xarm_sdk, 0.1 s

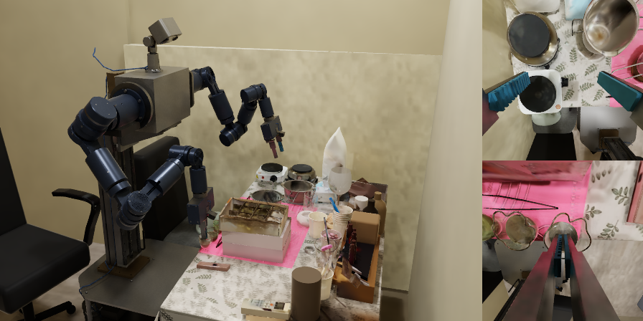R 307 -230 54, 7 1 -100, 9 -100 -1, 4. L 397 427 174, 30 0 -95, 0 -100 0, 91. Camera 959 -1611 900, -32 88 -34, 94 35 0
right.set_servo_cartesian([307.4, -230.4, 54.3, -179.6, -3.8, 5.4])
right.set_gripper_position(36)
left.set_servo_cartesian([397.2, 427.2, 174.0, -180.0, -17.5, -0.2])
left.set_gripper_position(845)

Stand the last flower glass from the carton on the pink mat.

right.set_servo_cartesian([308.2, -230.4, 47.7, -179.5, -3.8, 5.3])
right.set_gripper_position(0)
left.set_servo_cartesian([396.3, 425.6, 172.1, -180.0, -17.5, -0.2])
left.set_gripper_position(844)
